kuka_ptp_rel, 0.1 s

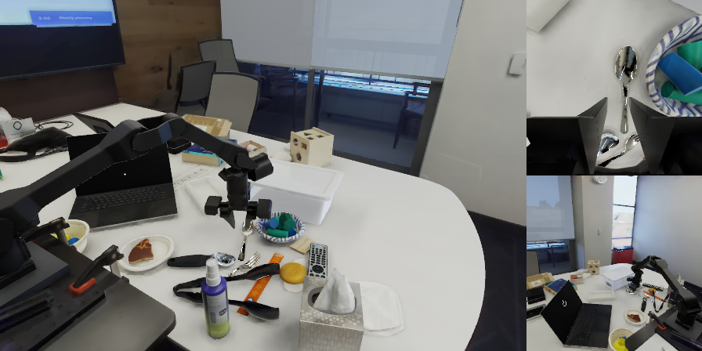R joints -22 159 122 -48 -6 -47, 487 -181 53, 13 7 -99, 42 -91 -1, 31. Camera -146 -633 616, 77 45 -45, 51 -86 0

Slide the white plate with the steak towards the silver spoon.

PTP_REL {A1 1.02, A2 -2.10, A3 -3.72, A4 1.19, A5 0.21, A6 1.73}
GRIP(30.7)
